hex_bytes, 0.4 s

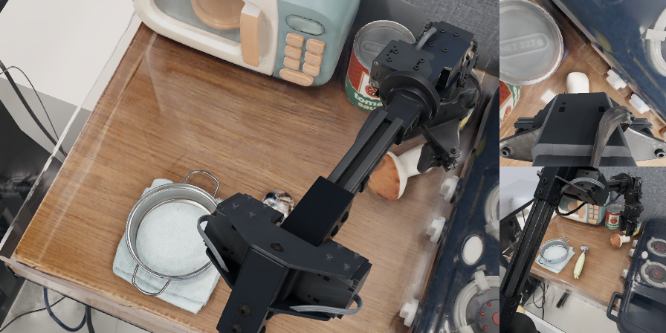R 173 718 340, 4 99 -13, 38 -14 -92, 32. Camera 770, 0 91 40, 100 0 0

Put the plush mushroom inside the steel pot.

80C7DF9B092A80D81A5C4
